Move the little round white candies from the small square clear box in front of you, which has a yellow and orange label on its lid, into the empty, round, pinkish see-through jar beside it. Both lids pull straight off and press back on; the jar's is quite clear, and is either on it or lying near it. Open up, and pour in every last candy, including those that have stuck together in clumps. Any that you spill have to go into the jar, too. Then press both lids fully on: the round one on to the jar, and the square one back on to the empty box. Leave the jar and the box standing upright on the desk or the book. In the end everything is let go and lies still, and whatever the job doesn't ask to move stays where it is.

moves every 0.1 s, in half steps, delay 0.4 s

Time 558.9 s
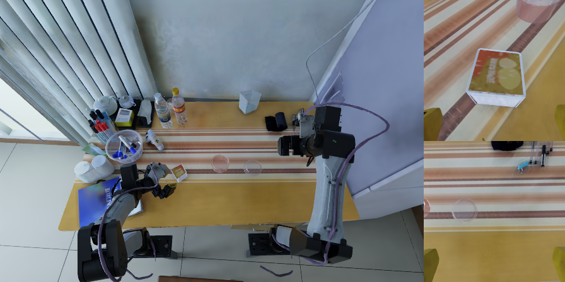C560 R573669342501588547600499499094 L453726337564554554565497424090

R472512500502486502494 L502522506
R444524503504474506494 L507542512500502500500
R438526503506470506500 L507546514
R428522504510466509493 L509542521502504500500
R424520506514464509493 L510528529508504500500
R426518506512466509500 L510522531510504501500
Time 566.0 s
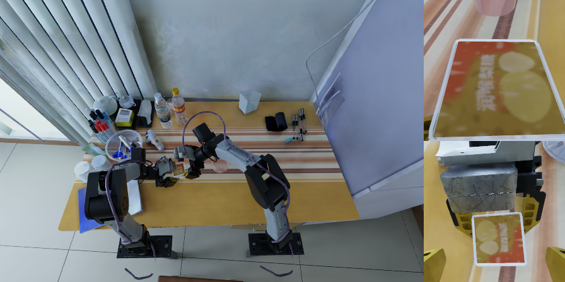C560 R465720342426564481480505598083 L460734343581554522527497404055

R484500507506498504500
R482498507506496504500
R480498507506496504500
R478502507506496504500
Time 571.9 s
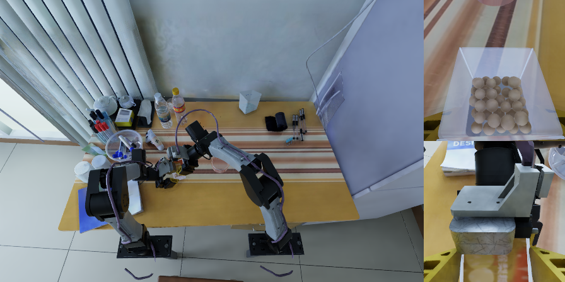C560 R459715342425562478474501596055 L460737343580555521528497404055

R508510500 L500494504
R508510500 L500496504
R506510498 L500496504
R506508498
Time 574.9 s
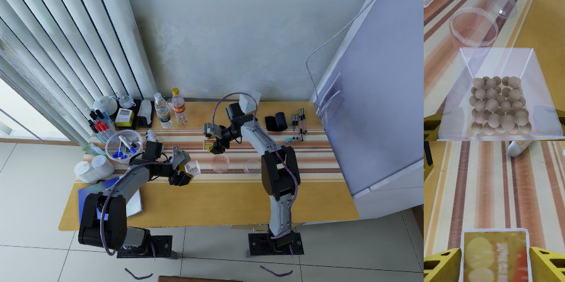C560 R494714369425566499502504600055 L478717337580558515541465416055

R522490529502502506490 L523502517490478505490
R516490529504500508490 L521500517494482506490
R515490527504500508490 L521498515496484506490
R517490525502500508490 L515498519500486504490
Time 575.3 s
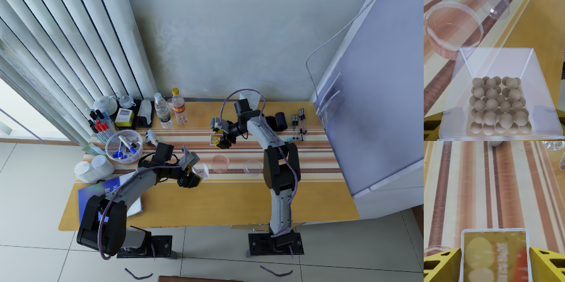C560 R502716377425566503507504600055 L486717333579560511546454424055

R513488521502500506490 L513496523502488504490
R507486518504498506490 L511496523504488504490
R505488514504498506490 L511496523506490504490
R505488516504498506490 L511498523506490504490
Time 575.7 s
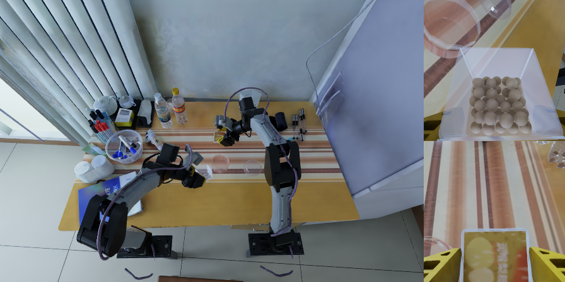C560 R506717381425566505510504599055 L490717332578562510551447432055

R507490518502498508490 L511496523506492504490
R505490514502498508490 L509496523508492502490
R502488508502498508490 L505498524508492502490
R496486504504496506490 L501500524508494504490
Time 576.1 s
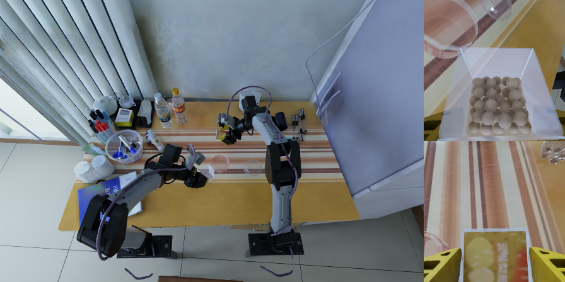C560 R508716383425566506512503599055 L492717332577563510553446435055

R494486502504496506490 L501502522510494505490
R494486502504496506490 L501502522510494505490
R494486502504496506490 L499502520510496505490
R494486502502496506490 L499502518508496502490
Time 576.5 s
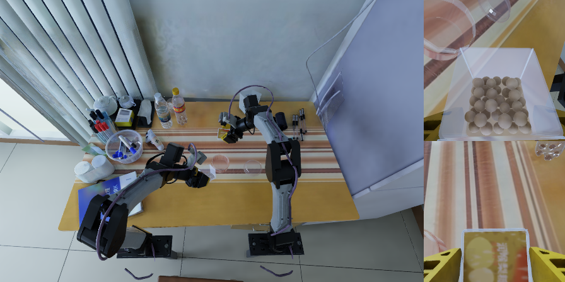C560 R509717385425566507513504599055 L493716332577563510553445436055

R496488504502498504490 L499502514506498502490
R498492504 L499502510
L500502506
R500506498
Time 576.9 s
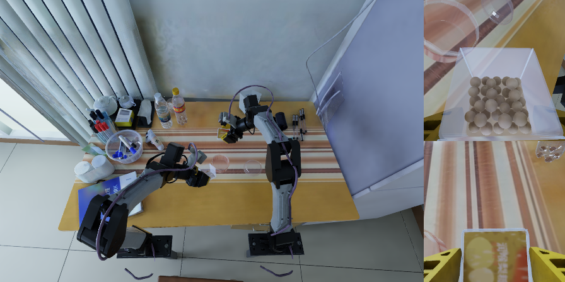C560 R509716385424565507511503599055 L493716333576563513555447435055

R502506500
R502506500 L500504498
R500504500 L500504498
hold
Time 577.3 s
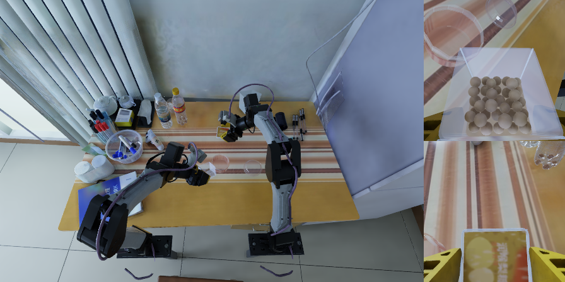C560 R508715385423564507511502599055 L493716335576563515556449435055

hold
hold
hold
hold
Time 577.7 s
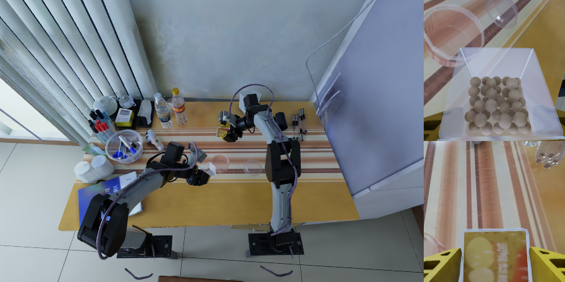C560 R508715385423564507511503599055 L493716335576564515556449435055

L522498503486490499490
L544494510472482500490
L559490517462472500490
L563490521456466500490
L555494517450460501490
L551500515448460503490
L539506512446460501490
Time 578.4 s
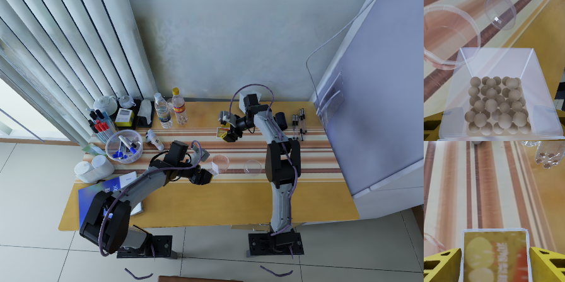C560 R508715385423564507511503599055 L499715336576564512557444440055

L530510510446460497490
L516516507444460493490
L512518505445462489490
L512510505449466485490
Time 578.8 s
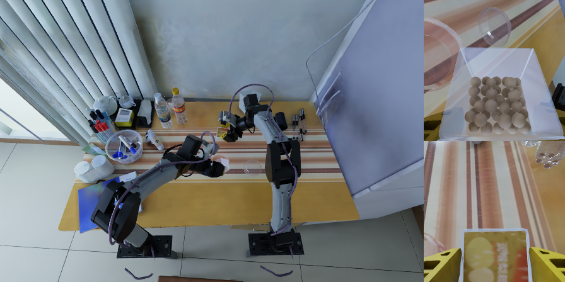C560 R508715385423564507511503599055 L508713339575565511563434459055

L514502507451470481490
L512496509451472479490
L509496511451474477490
L505494512453476477490
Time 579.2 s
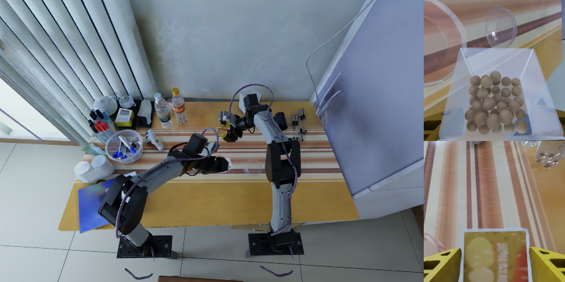C560 R508715385423564507511503599055 L511717341575566508566426491055

L505492512455480476490
L503490510457484476490
L503490510457486476490
L502488508457488476490
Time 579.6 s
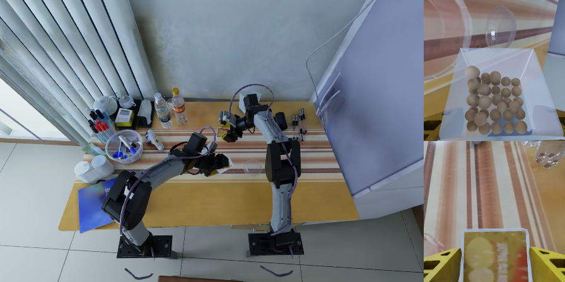C560 R508715385423564507511503599055 L513717342579562505561421512055

L502486508457490476490
L500484508457492476490
L500482508457492478490
L497480510457494478490
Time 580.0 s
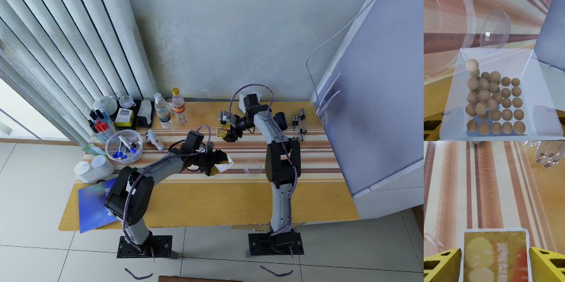C560 R508715385423564507511503599055 L513717345585553501549420534055

L497478510457496478490
L497480512457496478490
L497484512455498480490
L495486510453498479490
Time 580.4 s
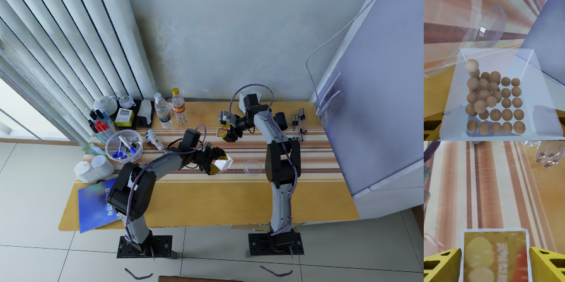C560 R508715385423564507511503599055 L513715346590544497540424551055

L495488512451500481490
L495488510451500481490
L495490510451502483490
L496492504461502488490
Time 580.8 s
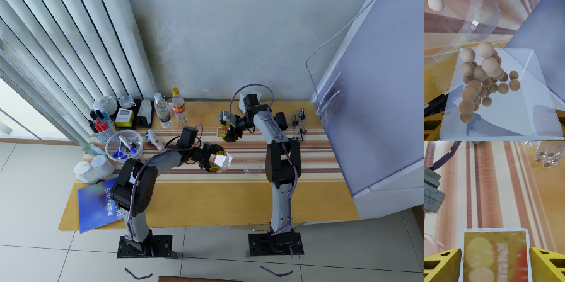C560 R508715385423564507511503599055 L512714350593535493531431565055

L494494506461502488490
L494494508459502488490
L494496506463502488490
L494498502470502492490
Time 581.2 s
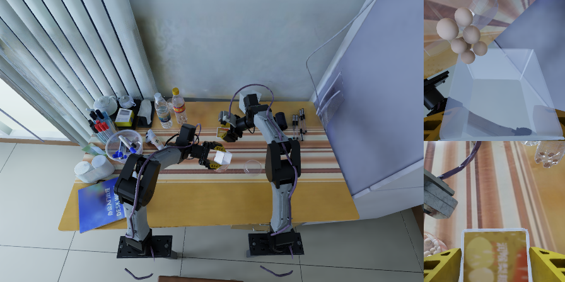C560 R508715385423564507511503599055 L512713352596526488526442578055

L496498496480504495490
L496498494486504497490
L494502494488502497490
L494504494488502499490
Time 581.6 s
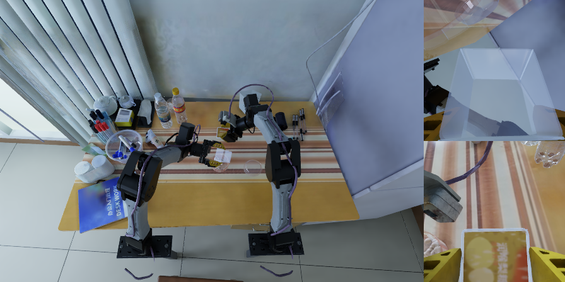C560 R508715385423564507511503599055 L512713354597521486523451584055

L494506494488502499490
L496510496492500502490
L496508496494500502490
L498506496
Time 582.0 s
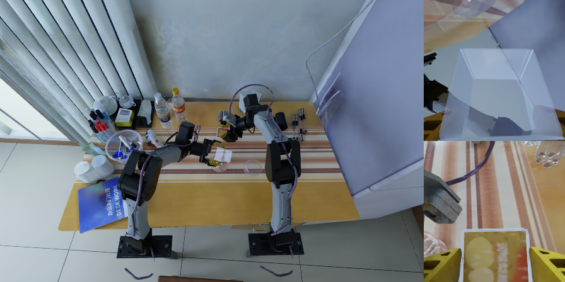C560 R508715385423564507511503599055 L512711354597518484523453586055

L498504496
L498504496
L498504498
L498504498
